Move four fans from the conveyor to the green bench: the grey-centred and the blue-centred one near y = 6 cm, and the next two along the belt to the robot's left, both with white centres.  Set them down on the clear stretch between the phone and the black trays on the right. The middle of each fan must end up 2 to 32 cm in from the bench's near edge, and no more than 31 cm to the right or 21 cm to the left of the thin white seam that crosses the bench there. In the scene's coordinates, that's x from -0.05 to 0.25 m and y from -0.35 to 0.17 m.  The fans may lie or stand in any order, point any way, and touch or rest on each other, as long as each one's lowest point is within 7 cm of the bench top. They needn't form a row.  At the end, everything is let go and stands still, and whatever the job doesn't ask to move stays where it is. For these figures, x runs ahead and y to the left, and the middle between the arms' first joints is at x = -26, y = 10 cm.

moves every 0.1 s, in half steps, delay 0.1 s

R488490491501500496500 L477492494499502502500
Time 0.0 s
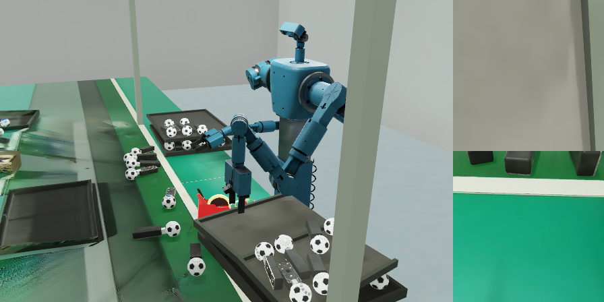C520 R454701805413535465462498593072e588686862 L511686603497600499461500592072e557668616

R477476476502500494500 L455484490498506506500
R459460461503498491500 L419478483496510511500
R449454453506498485500e329534529 L390474481493514512500
R446450450508498484500e309524521 L375482486492518516500
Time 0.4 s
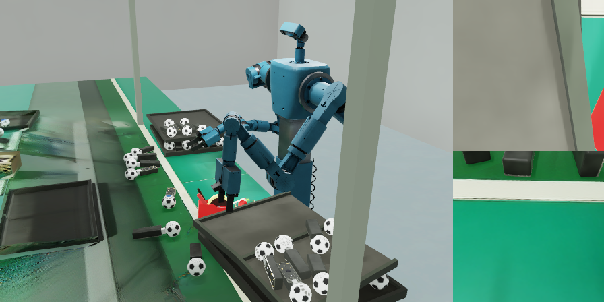C520 R448698801416543468464499593072e573690861 L497683599491600497465500594072e553663613

R449456453510496485500 L369490492492520521500
R445456448509496482500 L371506501494520521500
R440458444510498480500e312488437 L373516508494520521500
R422456428510498472500e283460411 L375532520494520521500
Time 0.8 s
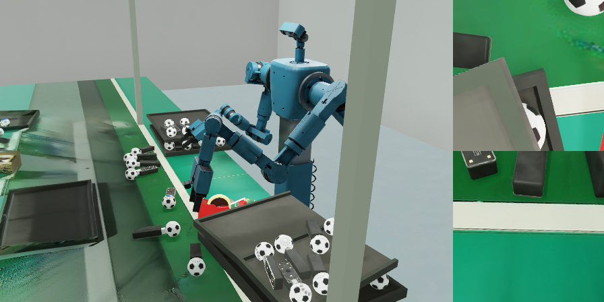C520 R437691792424559471463498593072e534692856 L469682597475597494479501598072e547654611

R406460420516498463500 L379542528495520519500
R399462411515496465500 L391550534496518516500
R397474411515494465500 L399552537498514516500
R400494412516484468500e367386427 L428544533500510511500
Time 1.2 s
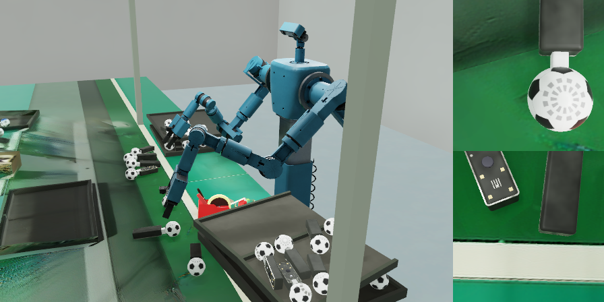C520 R418687776445580479462498592072e494679835 L443691602460591494492503600072e542651615

R400504412514474473500e387378449 L454534526500508504500
R402520425509470486500 L477516515
R404528424503468497500 L497504509
R426536436503476499500 L500500506
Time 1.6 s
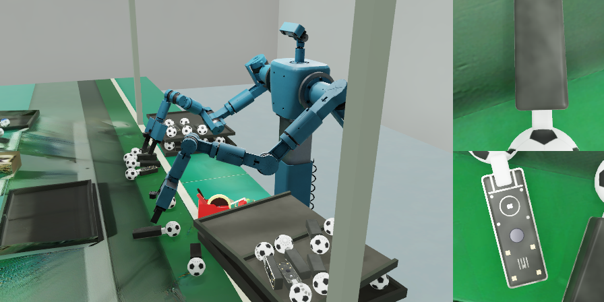C520 R397691759462590477445498583072e473657823 L434697605456590496496503600072e540650618

R442530449502482501500e448412508 L500500506
R461520473501488503500e459426519 L500500504
R472510494503496503500 L500500504
R489504494
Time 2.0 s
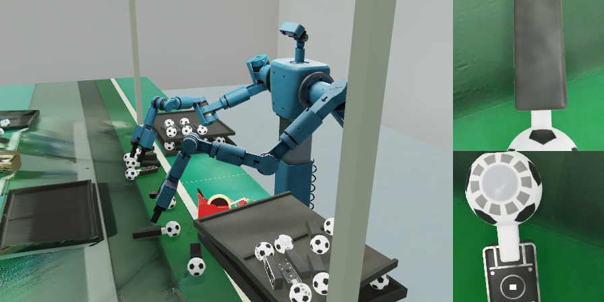C520 R386697750465590473436498577072e465644822 L434697605456590496496503600072e540649618

R500498496e493486502
R501498496
hold
R501498496
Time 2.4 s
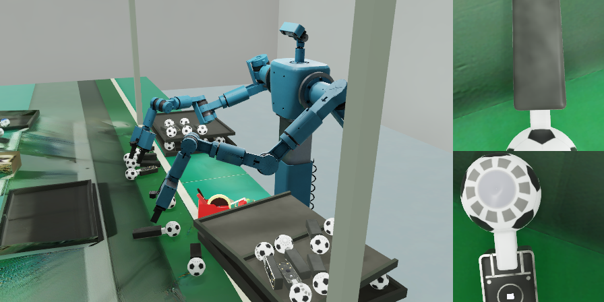C520 R385698749465590473436498577072e464641822 L434697605456590496496503600072e540649618

R503498497
hold
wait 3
R513512505 L494524504502496494500
R527524512499500504500 L487546506504494489500
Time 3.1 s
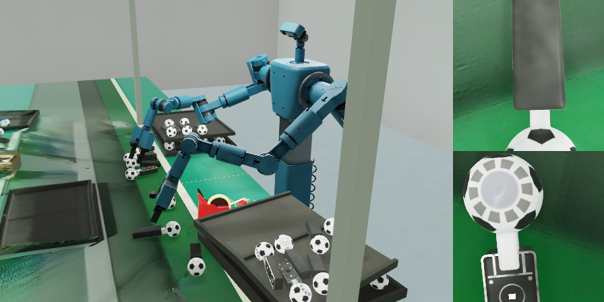C520 R386698749465590473435497576072e465643823 L434698605457590496496503600072e539649619

R534548517500498506500 L487562506503496491500
R536564518500498506500 L492570504502498494500
R524560511 L499558502
R508550507e503506514 L499540502
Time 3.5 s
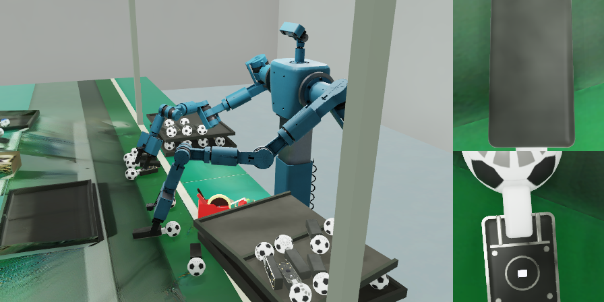C520 R392707751461588472435495576072e468651830 L432711606462592497493501600072e535645622

R503536503e497494509 L500520500
R500528504 L500506500
R500516500500500500460 L500500500500500500460
R499504502501500498460 L500500500500500500460
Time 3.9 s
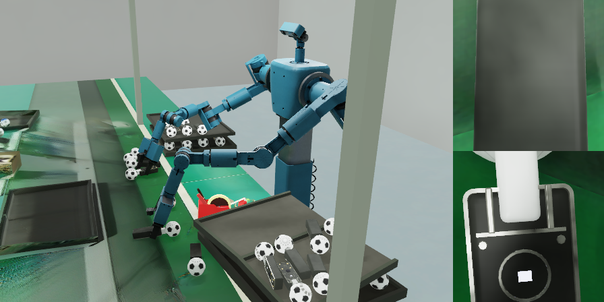C520 R392714752461588472435495576066e469652832 L432715606462593497493501600066e535645622

R500500500500500500460 L500500500500500500460
R500500500500500500460 L500500500500500500460
R500500500500500500462 L500500500500500500462
R500498500500500500462 L500500500500500500462
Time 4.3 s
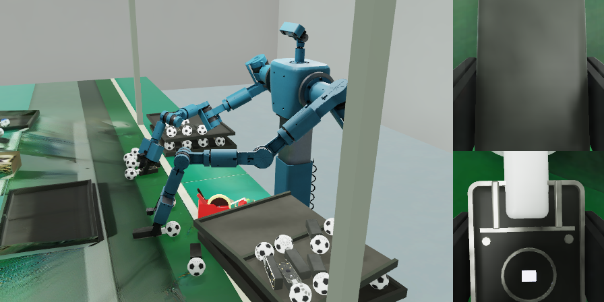C520 R392714752462588472435495576039e469652831 L432715607462593497493501600039e535645622

R502500501500500500462 L500500500500500500462
R500474500 L500482500
R500448500 L500464500
R498428499 L498438499
R498422499 L498420499
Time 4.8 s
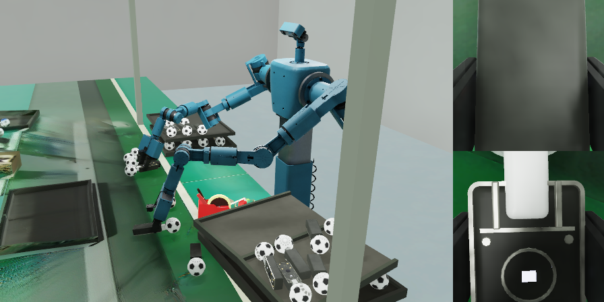C520 R393708752462588473435495575039e468650832 L432710608463593497494501600039e535644622

R496452499 L496422499e494474481
R496484499 L498434499e494474481
L500464496
L499490497
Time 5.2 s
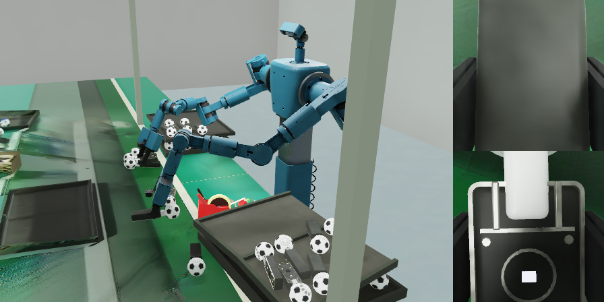C520 R392700752462588472435495575039e466646832 L432695607462593497494500600039e534640619

hold
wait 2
R524500505502504501490 L498498527500508500490
R547502507502508501490 L498498552500518500490
R578504510502516501490 L496496590500536500490
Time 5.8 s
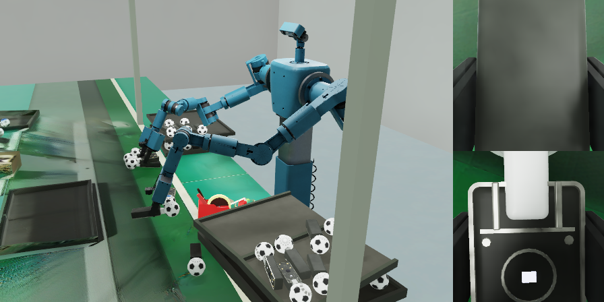C520 R396699752461588474437495577039e467648834 L432694610462592498498501600039e534640620

R601504514504526501490 L499496619500552500490
R619506514503530503490 L504496634500564500490
R623508514503532503490e551570476 L509496636500570500490
R626512512506532502490e556572459 L518498635500574500490
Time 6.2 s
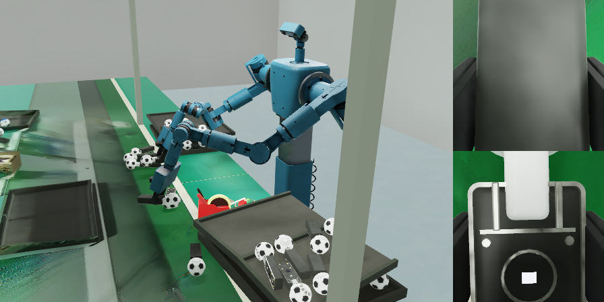C520 R417700757454588486455491589039e473657835 L432694635465593514539501592039e532640625

R629512509504534501490 L527500634500578500490
R616512509504528501490 L542502629501580498490e483478522
R606516507503522499490 L552504626501580498490e485478524
R597522508503514499490 L570510609500578500490
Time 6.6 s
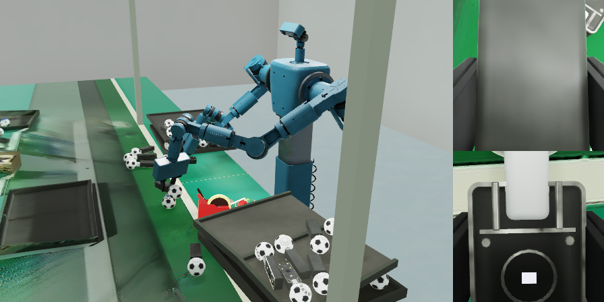C520 R442702760452588500478488597039e484669827 L439694664480593531585500553039e529638631

R592526506502506501490 L587514600500576500490
R561532503e552540498 L600524588500570500490
R533538502e543534505 L607528580500566500490
R515538501 L600538569501554498490e520542499
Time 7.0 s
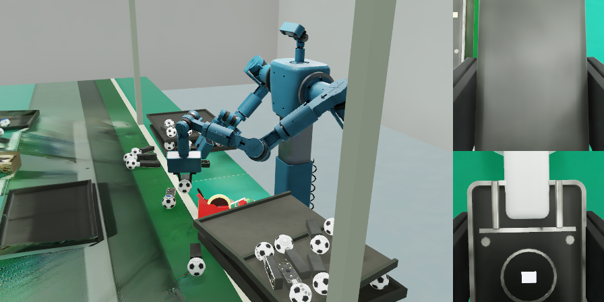C520 R457708761451587503483487598039e493677824 L459698685499593537600501500039e529641636

R504532501 L588546562501542498490e520540499
R501518503500500500521 L559552537500522500490
R501506503500500500521 L533554521
R500500500500500500517 L514546507
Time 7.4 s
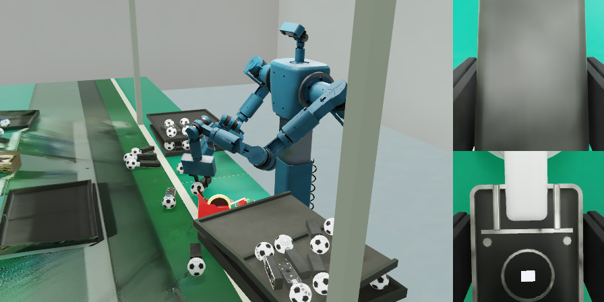C520 R459713761452587503483487598050e496679826 L474707696509593536597500475039e533649637

L506536502
L500520500500500500521
L500508500500500500521
L500502500500500500517
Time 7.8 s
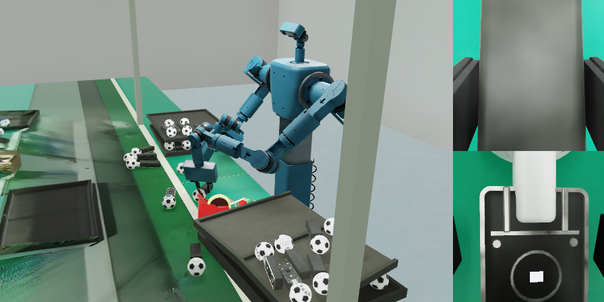C520 R459713762452587503483487598059e496679826 L475713697509593536597500475050e535653637

hold
hold
hold
R500482500 L500476500
R500462500 L501452498
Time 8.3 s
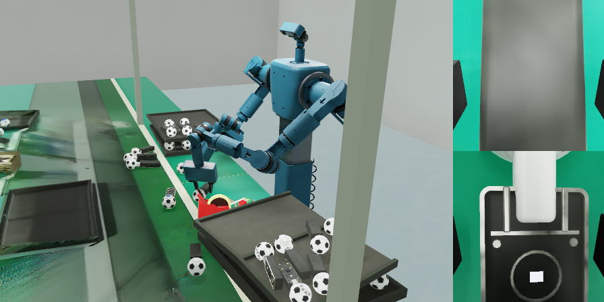C520 R459713762452587503483487598059e496679826 L475713697509593536597500475059e535652636

R498438499 L496432475
R498422499 L496422454
R485420505498500499506 L493426431500500500513
R473424516498500499506e481480476 L493434416500500500513
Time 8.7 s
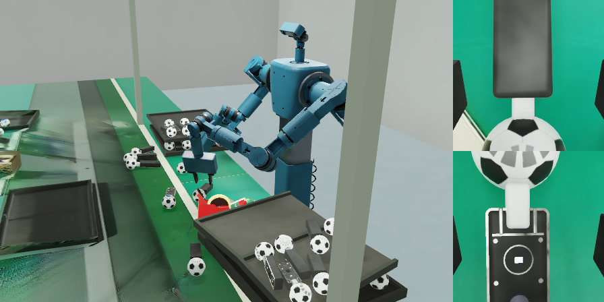C520 R458700762452588504483487598061e492676821 L475699690510593536597500475063e533648631

R472442519499500502509e488488485 L493438399499498502505
R477460515499500502507 L493438386
R488480508 L491444379
R497494501 L489448379
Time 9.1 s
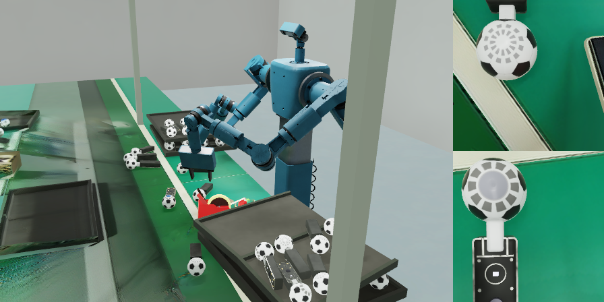C520 R453689766451587503483487598072e489673818 L474686668509593536597500475072e534640618

R500500500 L493458376500480500500
L492464373500462500500
L492478371500442500500
L490486371502426501500
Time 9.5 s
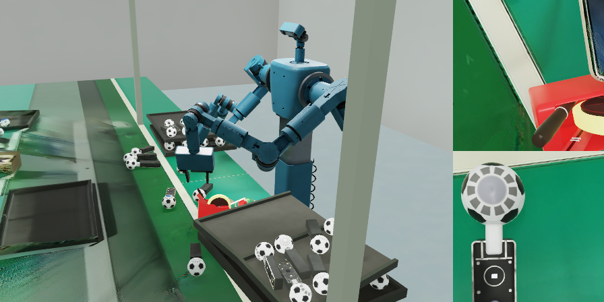C520 R453688766451587503483487598072e488672818 L472678642502593538600500495072e540635604

Re509506493 L494498372502420501500
Re511508493 L495502376500418500500e558540458
L496510385500420500500e552544475
L495514392502418501500
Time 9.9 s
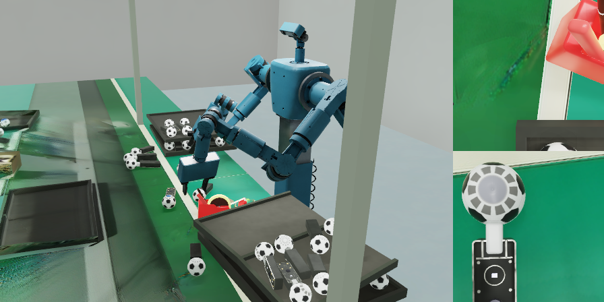C520 R453688766451587503483487598072e489673818 L470676615479592532585500553072e552641592

L497518394502418501500
L497518394500418500500
L496520396500420500500
L498524397499420502500
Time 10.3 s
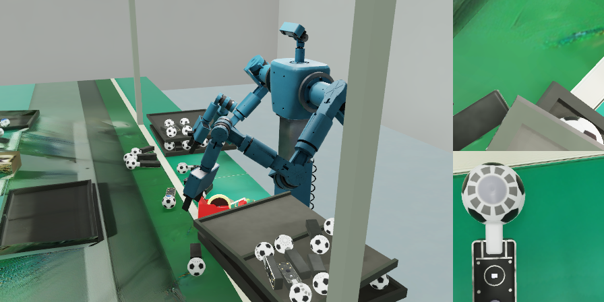C520 R453688766451587503483487598072e489673818 L469680592464592515537500593072e560649589

L498528395499418502500
Re511506493 L497530394500420500500
Re512508492 L496532390500420500500
L496534385499418502500
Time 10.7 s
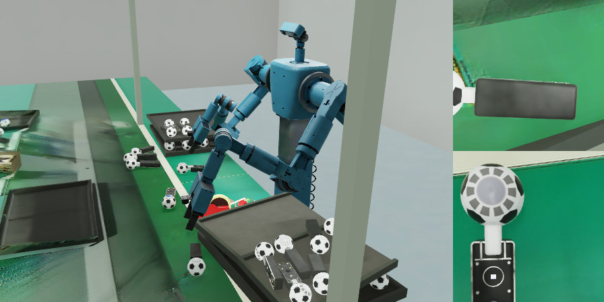C520 R453688766451587503483487598072e490674817 L469686568461592489475500597072e561652591

L494536389499428502500
L495536394500438500500
L498526420500458500500
L498516448500474500500
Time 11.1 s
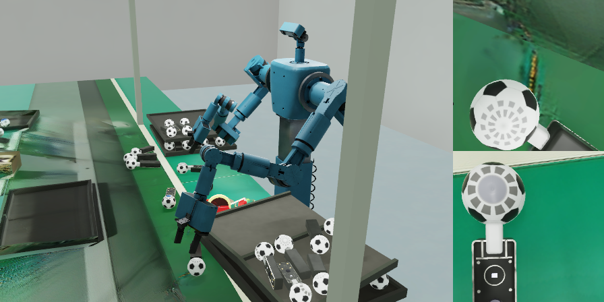C520 R453688766451587503483487598072e491674817 L468693545471591471431500572072e556649594

L499506474500488500500
L498500495
L500500500
hold
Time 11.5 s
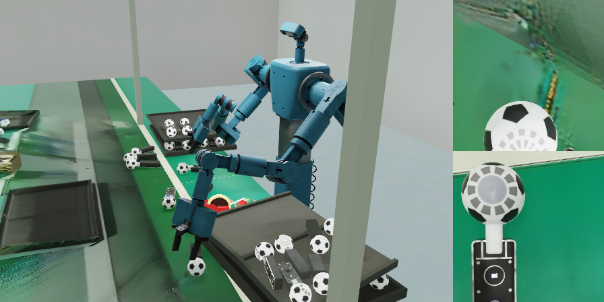C520 R453688766451587503483487598072e491674817 L468695540473591469425500566072e554646593

hold
L505492508504512500500
L513484518508526501500
L522474521515544499500
L526470527520558497500
L525466524520558497500
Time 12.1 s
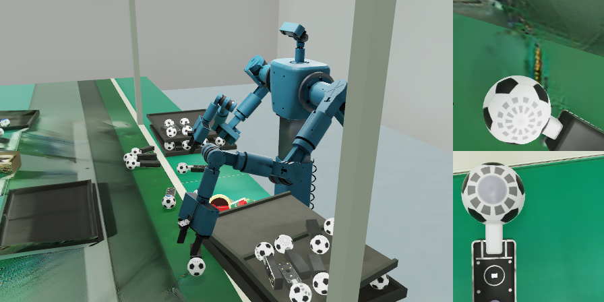C520 R453688766451587503483487598072e491674817 L471691545468594486445494584072e558644589

L525466524521558495500
L521470518515542495500
L517474513508528496500
L510488508503514497500
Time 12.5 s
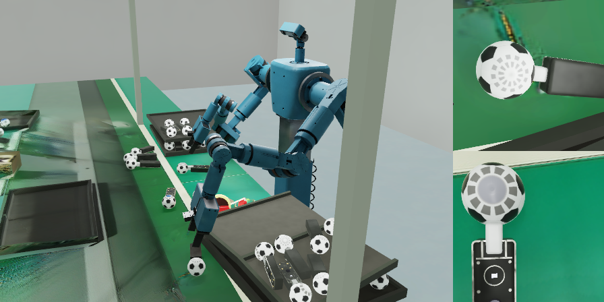C520 R453688766451587503483487598072e491674817 L476685550470595509479484596072e558634582

L502494501
hold
hold
L507524492503500503500
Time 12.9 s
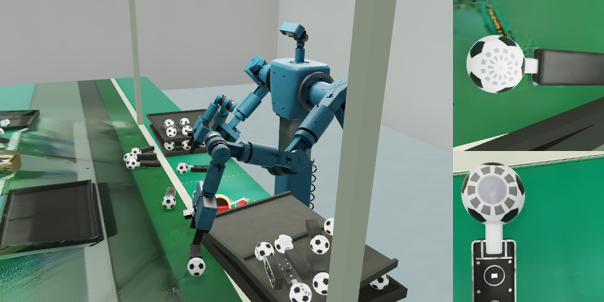C520 R453688766451587503483487598072e491674817 L476684551472595512483483597072e558633582

L513546483504498506500
L517576478506498507500
L517596477507498509500
L509588488504498506500
